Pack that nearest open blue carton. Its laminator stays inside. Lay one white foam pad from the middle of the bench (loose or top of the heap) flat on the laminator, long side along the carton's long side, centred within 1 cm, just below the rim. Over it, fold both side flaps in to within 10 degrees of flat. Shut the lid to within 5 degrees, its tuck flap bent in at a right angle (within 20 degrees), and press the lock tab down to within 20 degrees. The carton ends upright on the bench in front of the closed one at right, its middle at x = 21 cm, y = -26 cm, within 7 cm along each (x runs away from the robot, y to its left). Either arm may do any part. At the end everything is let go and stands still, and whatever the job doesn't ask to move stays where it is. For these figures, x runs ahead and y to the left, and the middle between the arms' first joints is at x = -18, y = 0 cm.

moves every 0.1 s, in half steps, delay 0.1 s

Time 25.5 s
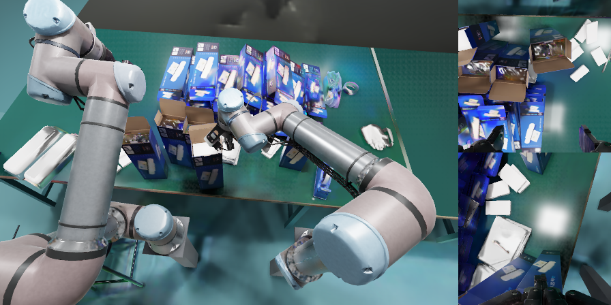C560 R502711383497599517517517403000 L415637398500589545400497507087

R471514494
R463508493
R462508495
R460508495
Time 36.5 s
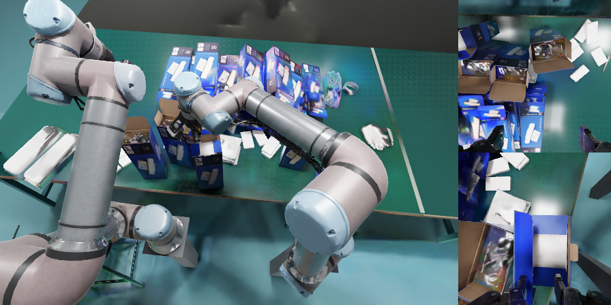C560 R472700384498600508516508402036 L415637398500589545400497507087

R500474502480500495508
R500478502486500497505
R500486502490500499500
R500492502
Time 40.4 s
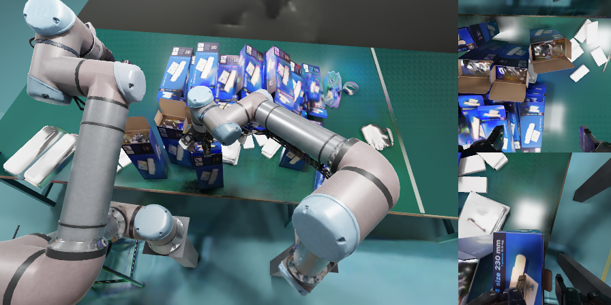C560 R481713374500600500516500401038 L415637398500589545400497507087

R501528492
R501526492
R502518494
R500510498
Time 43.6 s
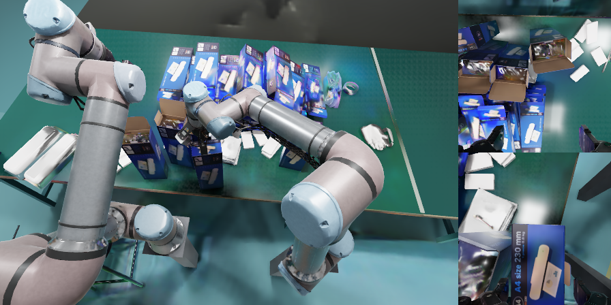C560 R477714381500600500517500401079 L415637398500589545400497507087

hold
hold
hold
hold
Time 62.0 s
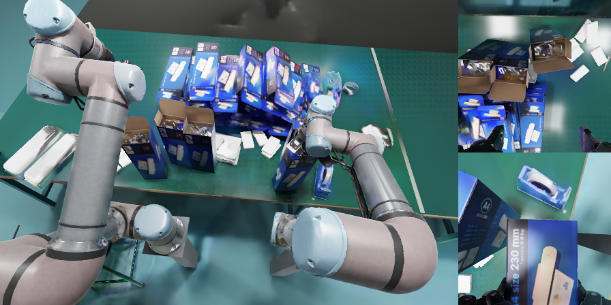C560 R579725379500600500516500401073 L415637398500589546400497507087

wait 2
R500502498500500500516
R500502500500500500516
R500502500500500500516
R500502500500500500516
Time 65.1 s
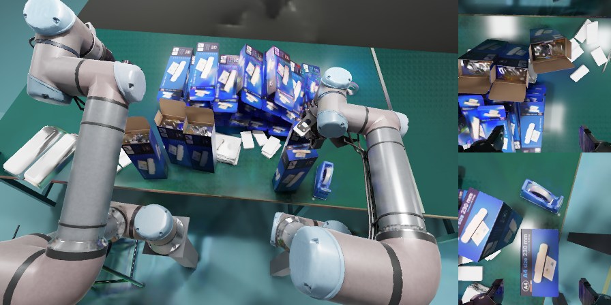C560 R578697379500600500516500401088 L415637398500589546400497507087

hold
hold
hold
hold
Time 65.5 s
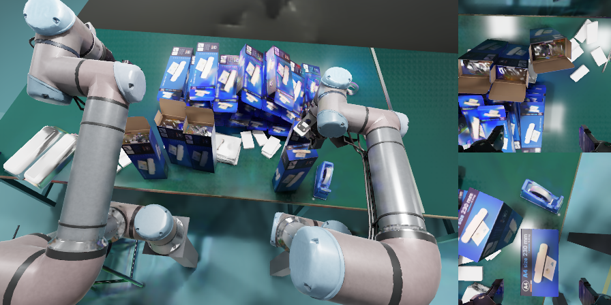C560 R578697379500600500516500401088 L415637398500589546400497507087

hold
hold
hold
hold
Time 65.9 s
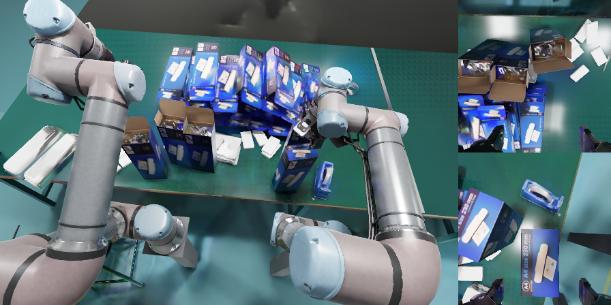C560 R578697379500600501516500401088 L415637398500589546400497507087

hold
hold
hold
hold
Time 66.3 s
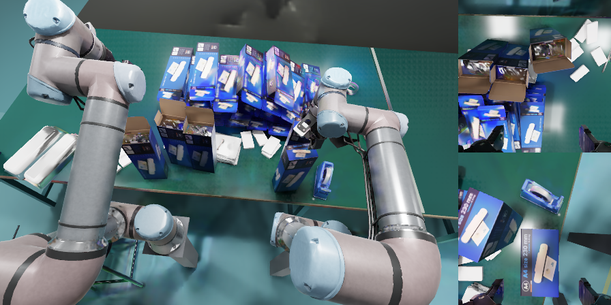C560 R578697379500600500516500401088 L415637398500589546400497507087

done
